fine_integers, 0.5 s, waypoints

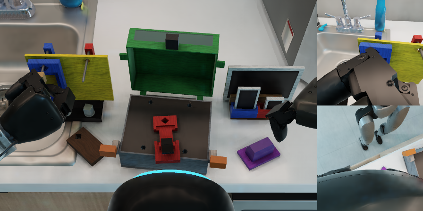R 260 -199 150, -25 20 -95, 39 92 10, 54, tips -43 49 123, -42 111 117, -61 44 48. L 373 234 138, 86 20 -46, 21 -98 -3, 15, tips 37 78 120, 38 98 115, 60 45 48. Camera -114 -2 757, 59 3 -81, 4 -100 -2
26002,-19912,14978,-5433,-27959,-2252,5357,-4347,4923,12257,-4238,11115,11729,-6084,4444,4848,37257,23409,13762,-25645,-2406,-15498,1468,3706,7793,12005,3814,9790,11536,6043,4476,4753

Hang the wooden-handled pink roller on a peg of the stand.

26006,-19894,14979,-5429,-27972,-2269,5959,-4345,5004,12258,-4208,11030,11723,-6084,4444,4845,37314,23270,13527,-25652,-2238,-15472,0,3707,7786,12007,3824,9815,11543,6043,4476,4752
